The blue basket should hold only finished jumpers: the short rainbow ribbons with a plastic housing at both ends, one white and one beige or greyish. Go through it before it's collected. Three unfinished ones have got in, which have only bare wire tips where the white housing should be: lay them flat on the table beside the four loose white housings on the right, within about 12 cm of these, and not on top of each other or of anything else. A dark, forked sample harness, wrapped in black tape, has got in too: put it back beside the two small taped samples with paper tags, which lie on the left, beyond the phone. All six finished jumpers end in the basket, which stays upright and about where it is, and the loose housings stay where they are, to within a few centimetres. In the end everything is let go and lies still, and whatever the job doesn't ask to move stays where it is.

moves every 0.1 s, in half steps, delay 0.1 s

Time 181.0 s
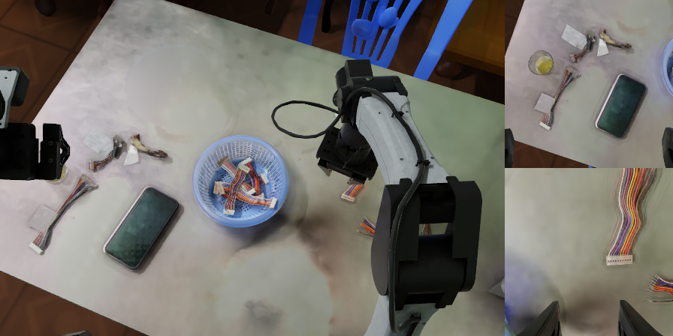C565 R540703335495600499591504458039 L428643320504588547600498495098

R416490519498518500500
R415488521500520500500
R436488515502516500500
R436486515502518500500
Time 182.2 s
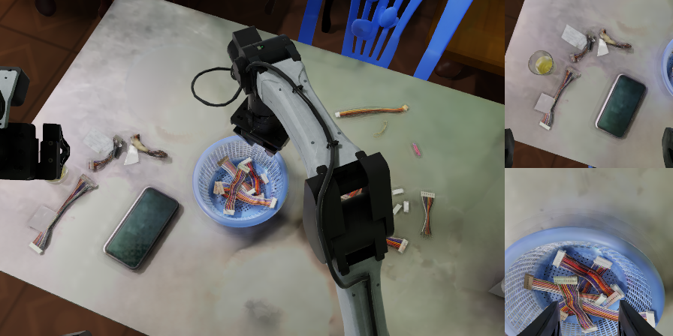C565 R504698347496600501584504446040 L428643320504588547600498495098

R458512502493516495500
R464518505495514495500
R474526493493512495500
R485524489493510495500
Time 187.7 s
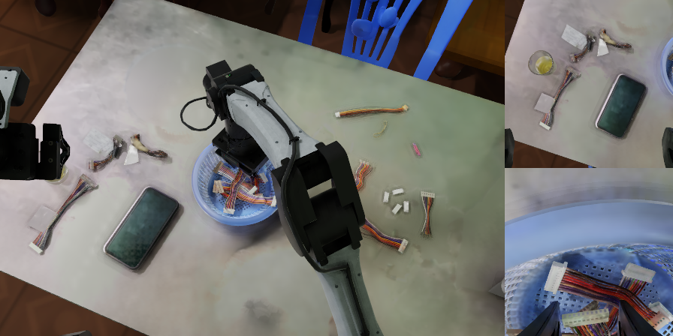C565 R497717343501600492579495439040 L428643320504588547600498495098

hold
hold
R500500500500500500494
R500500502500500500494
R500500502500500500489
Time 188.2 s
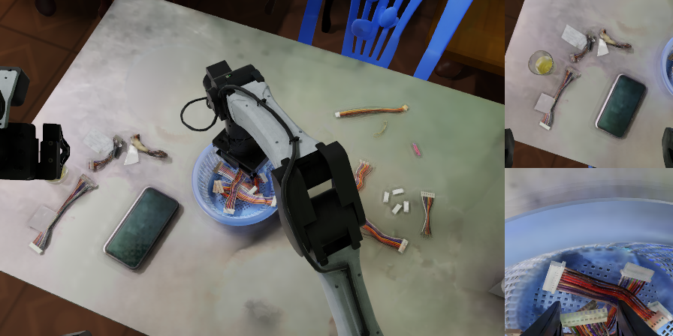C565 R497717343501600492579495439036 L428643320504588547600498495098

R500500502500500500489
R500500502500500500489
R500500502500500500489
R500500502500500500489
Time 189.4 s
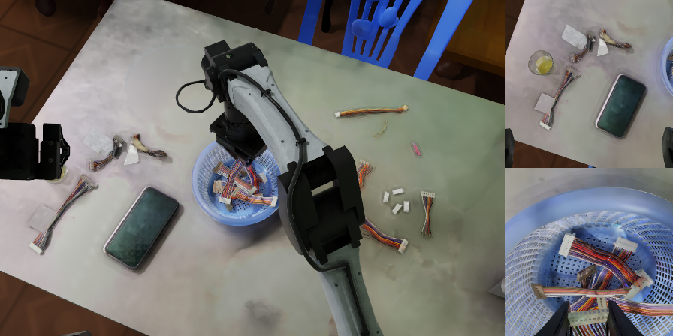C565 R497705344498600492579497439025 L428643320504588547600498495098

R506540499489502498500
R504538497489500496500
R505534497491500496500
R504534497491500498500
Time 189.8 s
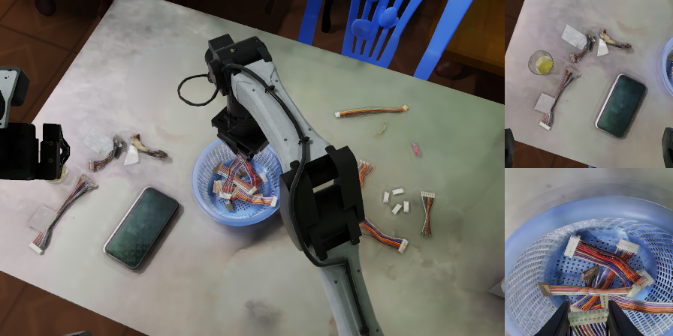C565 R497705345497600491579497439025 L428643320504588547600498495098

R505528497493502497500
R504518499
R504510499
R504506499
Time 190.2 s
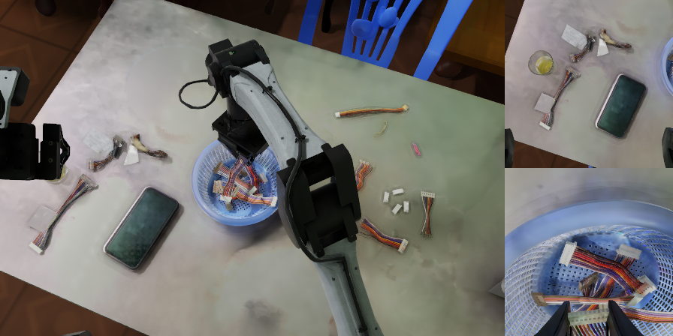C565 R497708345498599488579495439025 L428643320504588547600498495098

R502504500
R502504500
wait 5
R500502498500494500500
R500502498500490500500
R498500498500476498500
R494500501500462498500
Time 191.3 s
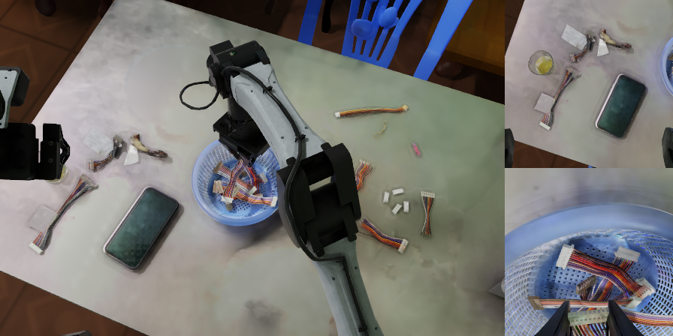C565 R498709345498599487580494440025 L428643320504588547600498495098

R489498504504452499500
R487490509506446501500
R486484509508442500500
R481484508508438500500
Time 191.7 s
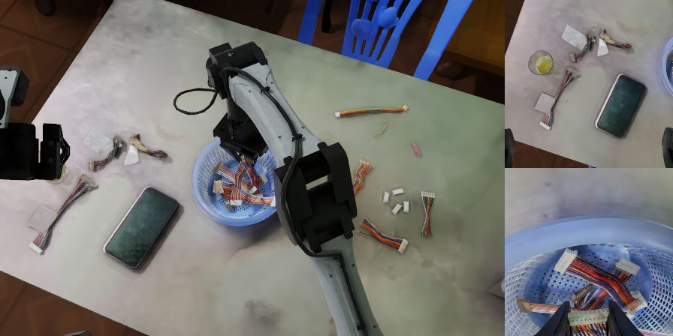C565 R498711345500599485590493456025 L428643320504588547600498495098

R481488506508438498500
R481488506506438499500
R483486506506438499500
R483488508506438501500
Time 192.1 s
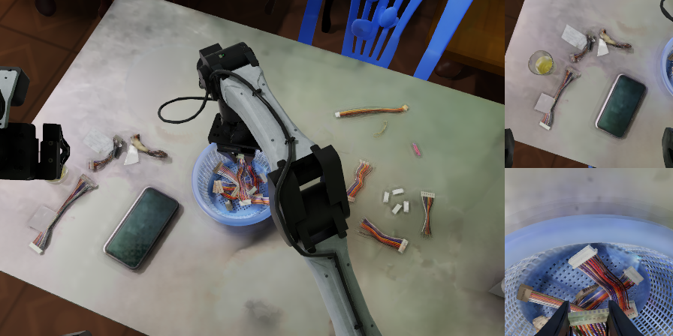C565 R496711345503599487598494482025 L428643320504588547600498495098

R483486506508438500500
R481486506508438500500
R483486506506438501500
R481486506506436501500
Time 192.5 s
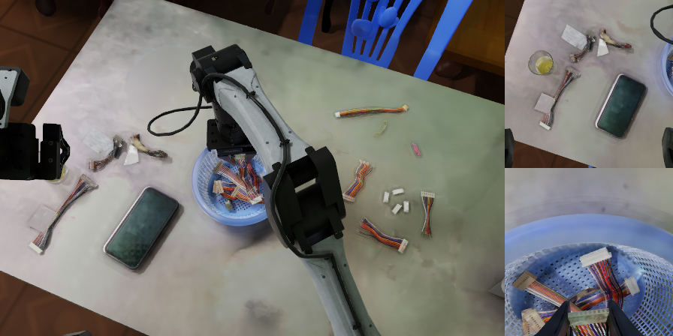C565 R495711345506599488599495510025 L428643320504588547600498495098

R481486508509436502500
R479486508509438502500
R482486502506438501500
R482480504507440503500
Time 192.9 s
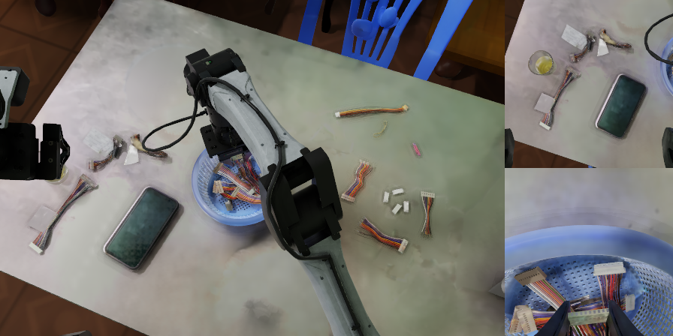C565 R494712345507599490593497537025 L428643320504588547600498495098

R484488503509444502500
R484488503509450504500
R486476501509464504500
R484462503511472506500
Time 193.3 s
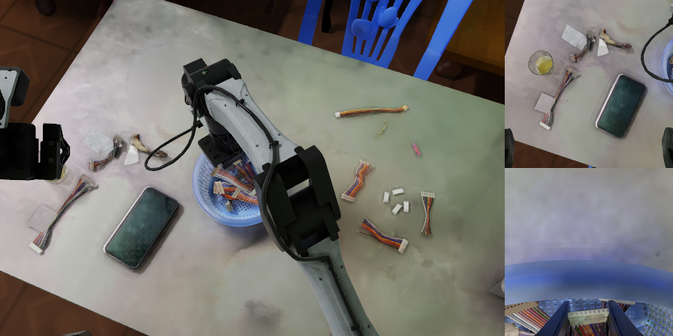C565 R494718345509599489582499557025 L428643320504588547600498495098

R483460508514478507500
R483464508512480508500
R485470505512480508500
R485474505509482506500
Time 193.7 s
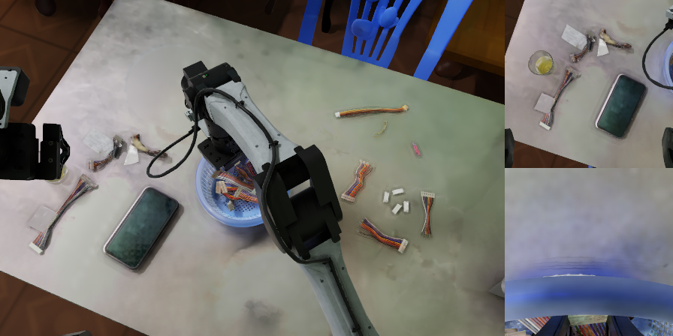C565 R493719345508599491577500564025 L428643320504588547600498495098

R484478503509484506500
R486480503507488505500
R486478503507490505500
R486478503507490505500
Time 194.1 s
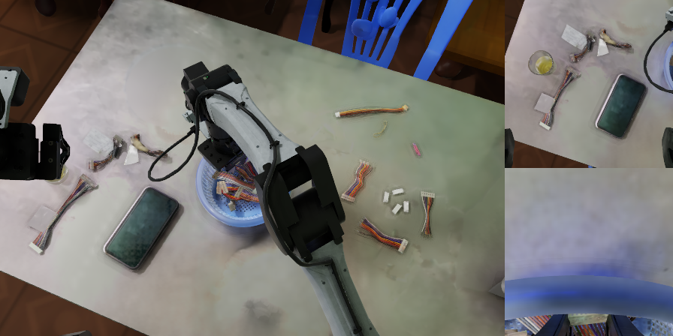C565 R493719345507599493574500567025 L428643320504588547600498495098

R486478503507492505500
R486478503507492505514
R486478503507492505514
R488476500505494503509
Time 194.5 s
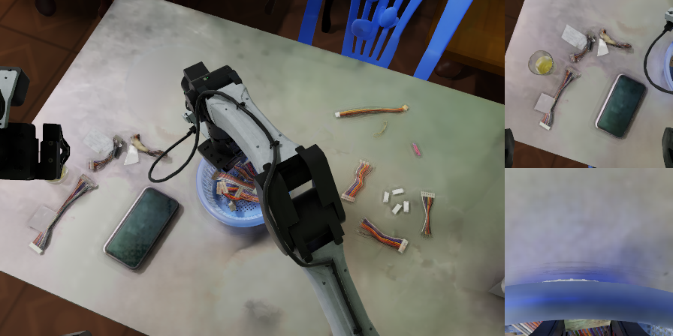C565 R493719345507600493573500568034 L428643320504588547600498495098

R490474502505496503500
R491474504505498503500
R495478505
R497484505
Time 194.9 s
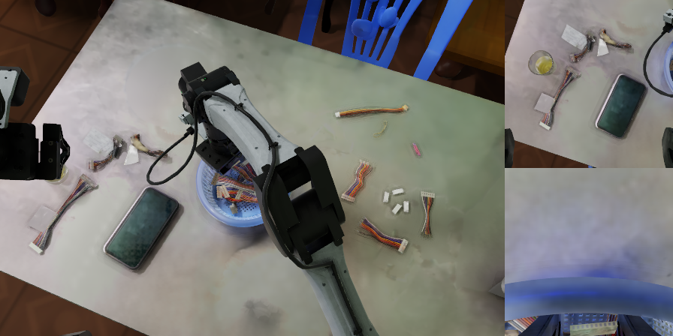C565 R492718345506600494571500570038 L428643320504588547600498495098

R497490505
R498494502
R497496505
hold
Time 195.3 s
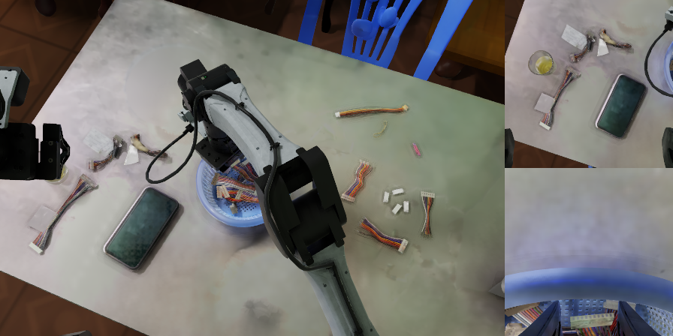C565 R491716346505600496571499570038 L428643320504588547600498495098

hold
R502504498
R502504498
R502504498
R502504498
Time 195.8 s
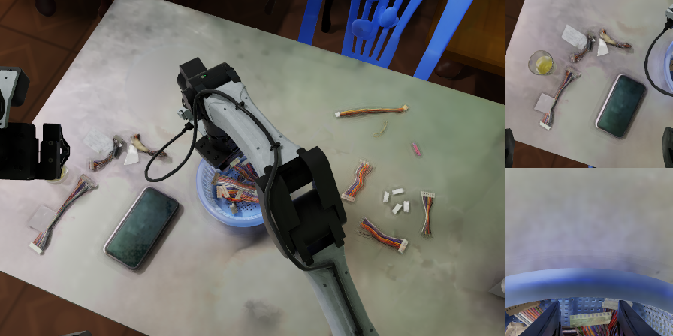C565 R491716346505600497571499570038 L428643320504588547600498495098

R500504498
R500504498
R500504498
R497480505502500502500
R494456509505502503500
R504424511509504506500
R518408509512506508500
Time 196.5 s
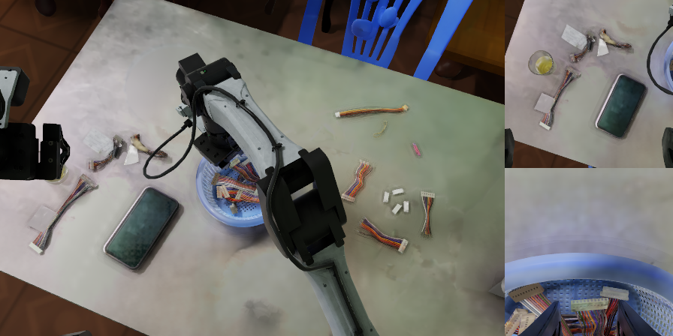C565 R491711347505600497571499570038 L428643320504588547600498495098

R545420489510510508500
R559434478513512512500
R579456466508514511500
R562484473501510506500
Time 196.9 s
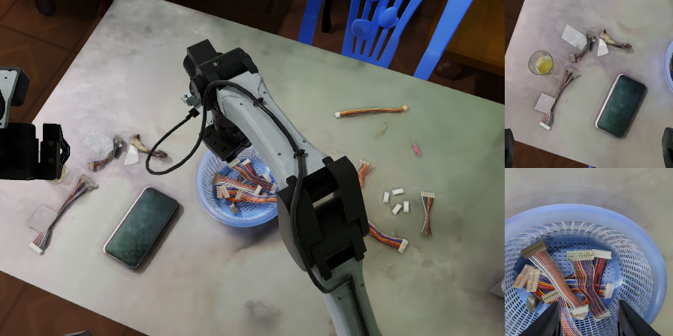C565 R496699344500600503573497568038 L428643320504588547600498495098

R557494470501510506500
R559494468504510509500
R573482459506512511500
R556478474506508509500
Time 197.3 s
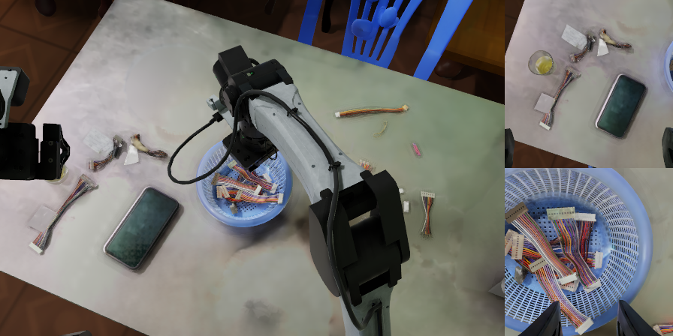C565 R506696339497600506577498564038 L428643320504588547600498495098

R554478473506508509500
R556486466506506509500
R571486457506510511500
R576476460511510512500
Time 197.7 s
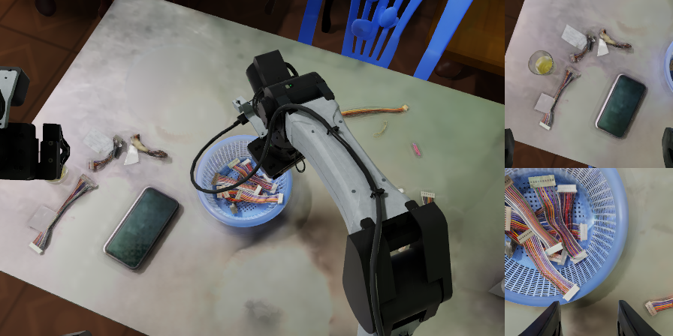C565 R515690334492599512580499559038 L428643320504588547600498495098

R574474461511510512500
R571478459509508513500
R569482459509508513500
R569484457509506513500
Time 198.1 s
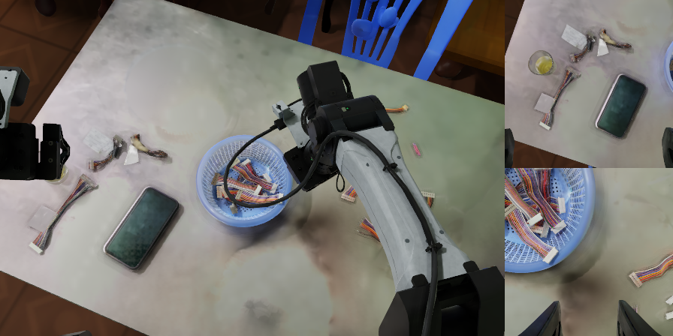C565 R527683328487597520585500553038 L428643320504588547600498495098

R567484460511506512500
R565484460510506510500
R565486460510506510500
R564488463508504511500
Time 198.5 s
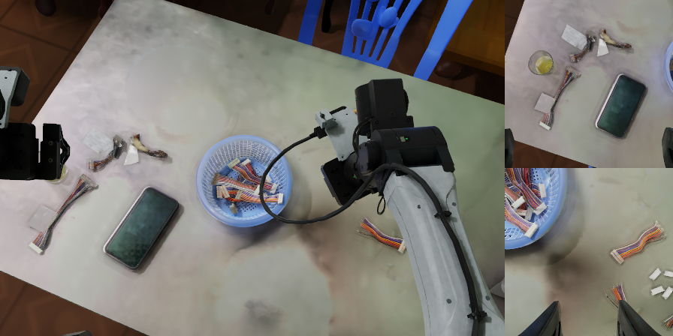C565 R539677322484594529588500548038 L428643320504588547600498495098

R543498471504500509500
R535502470502498510500
R531506471500500508500
R535506470500502508500
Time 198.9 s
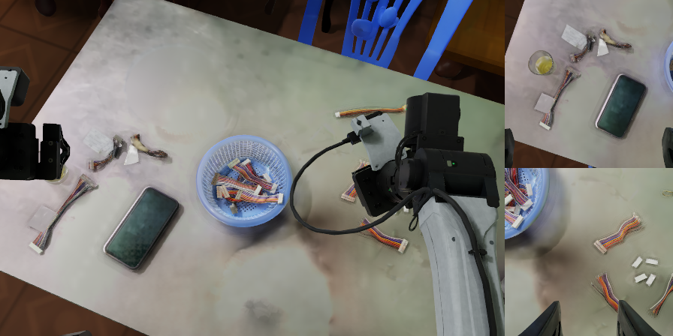C565 R548673318481591536590501544038 L428643320504588547600498495098

R528506476502500508500
R522510477500500508500
R516512480497498507500
R507516486497498507500
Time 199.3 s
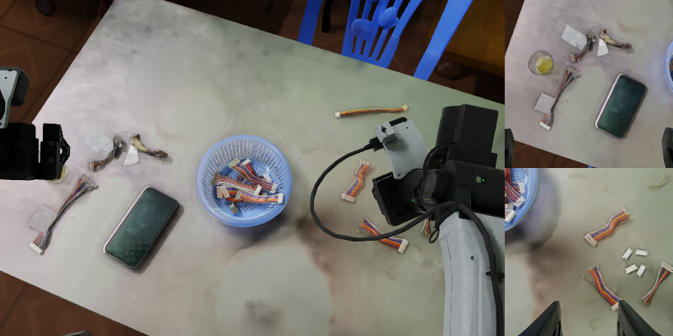C565 R553670315481590540591501542038 L428643320504588547600498495098

R508514488497498507500
R509514486497500507500
R511512485497500507500
R511512485497500507500
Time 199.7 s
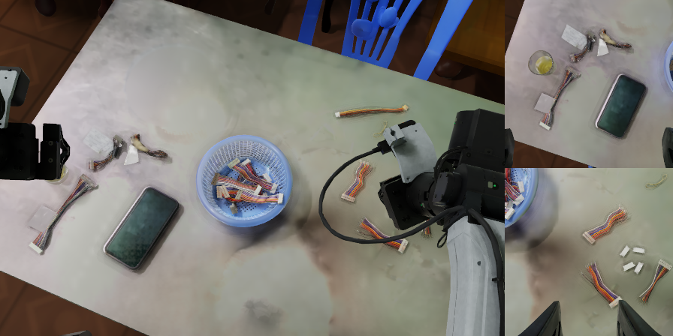C565 R555670314480589541591502542038 L428643320504588547600498495098

R510512488497500507500
R504514491
R501514494
R499516494
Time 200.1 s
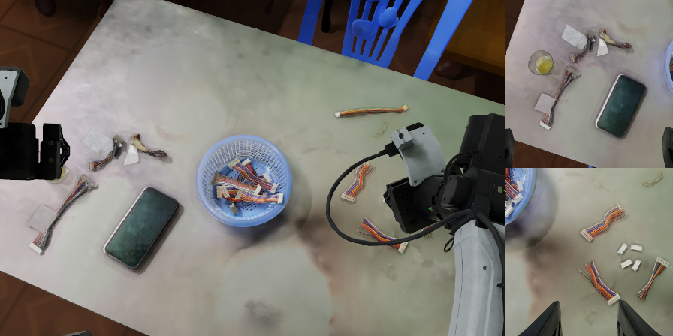C565 R557669313479588542591502542038 L428643320504588547600498495098

R501516494495500505500
R501516494495500505500
R501516494
R499516496
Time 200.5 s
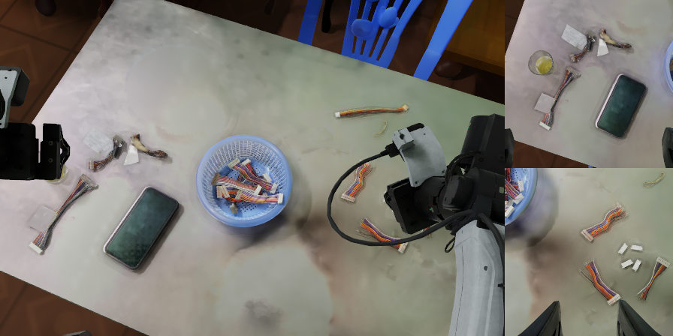C565 R557669312478588542591503542038 L428643320504588547600498495098

R497514496
R500508498
R500506500
R500504502
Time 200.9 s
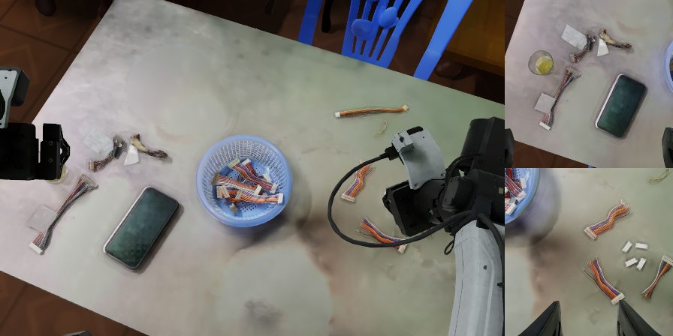C565 R557671312477588540591504542038 L428643320504588547600498495098

R500504502
R500504502
hold
hold
hold
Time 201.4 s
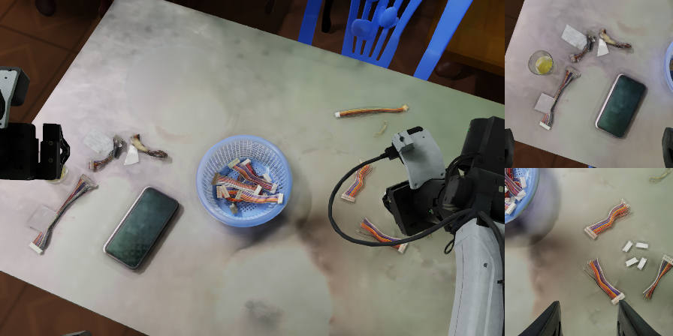C565 R557671312477589540591505542038 L428643320504588547600498495098

hold
L514510497498502500500
L528518496
L544536497494504501489
L555546501493502504489
L551548500491498504494
L544550503489494504494
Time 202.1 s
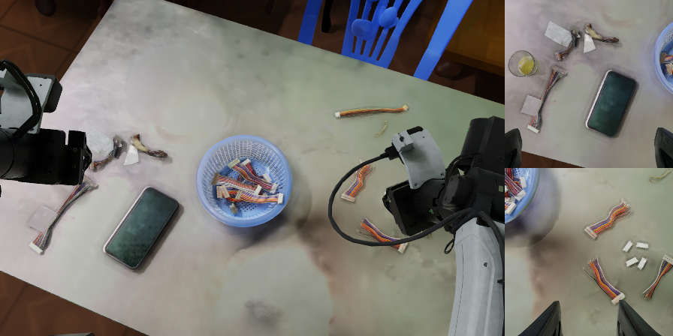C565 R557671312477589540591505542038 L437649320507590543599498488088

L538550505489492506495
L538554509489494506493
L541560510485494507495
L547564511485494507488
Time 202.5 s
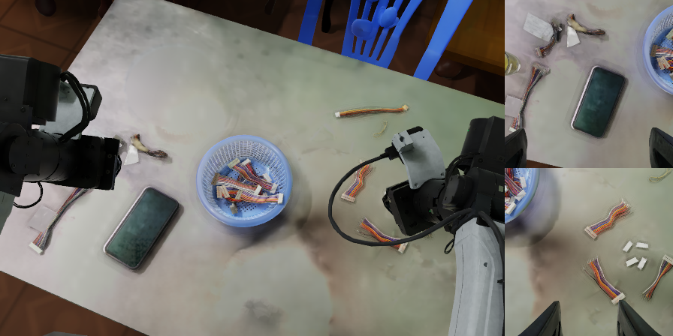C565 R557671312477589540591505542038 L446656321506592539599499486080

L553564510487494507490
L555564507487494509495
L556564505487494509490
L556564505489496508490
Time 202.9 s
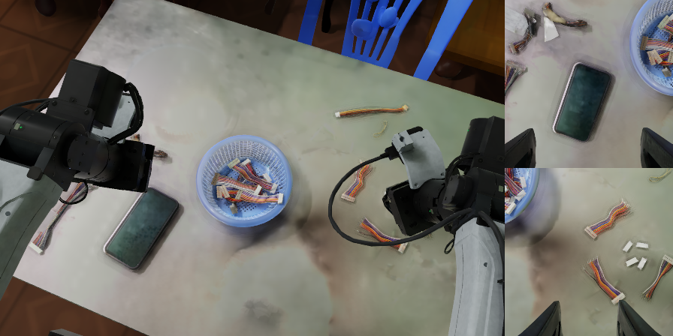C565 R557671312477589540591505542038 L457665323505595532599501484067

L554564505489496508495
L557562507489496508490
L559560510491496508490
L559558510491496508495
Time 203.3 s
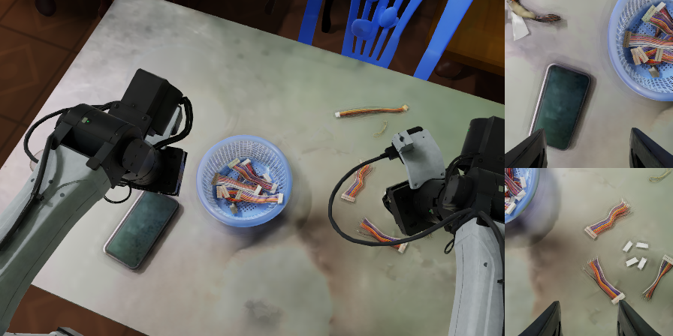C565 R557671312477589540591505542038 L468675324503596527598502481053

L559554510493496507490
L562552514493498507490
L567546517497498507495
L568544521497498505491
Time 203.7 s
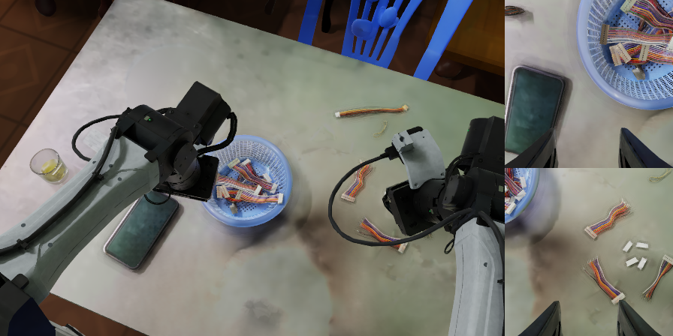C565 R557671312477589540591505542038 L479685324500598520598505478042

L568544521499498504491
L563542520499500504495
L549544510499500504495
L534540507501498504495
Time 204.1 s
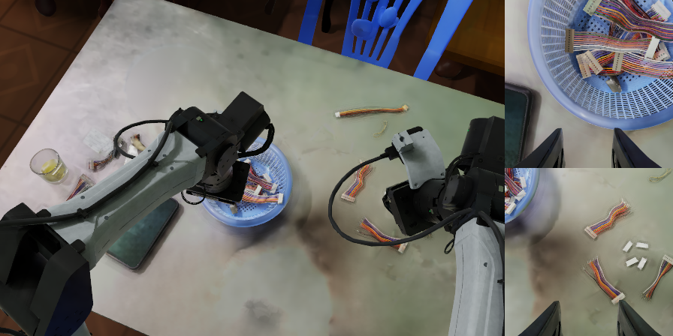C565 R557671312477589540591505542038 L489695325497599515597506476032

L523536503501498504500
L516534501
L508526500
L501528496499498506500
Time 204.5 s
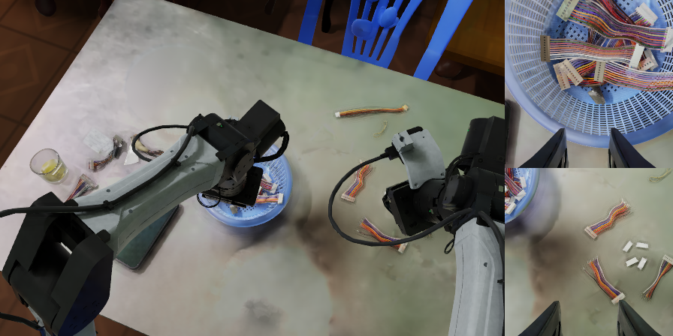C565 R557671312477589540591505542038 L494699326498599515597506475029

L499530494499498506500
L498534492499498506500
L496536491499500506500
L496534491499500506500
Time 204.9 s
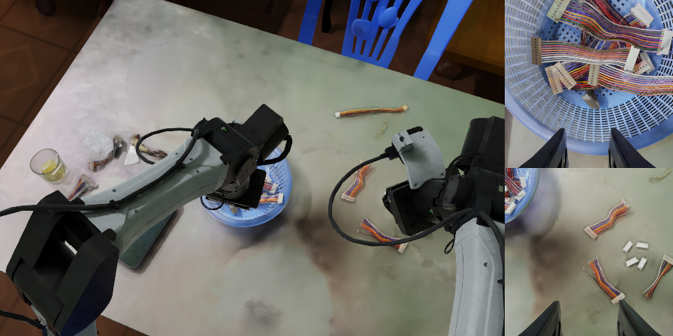C565 R557671312477589540591505542038 L495701325499599516597505475029

L494528491499498506500
L494526493499498506500
L495526495
L495524495
